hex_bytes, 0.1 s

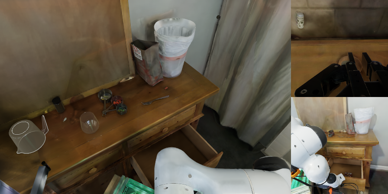R 281 1243 412, -28 90 34, -84 -5 -55, 19. Camera 860, -1 73 69, 100 1 0

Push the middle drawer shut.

7FE8027FC800800800C5B
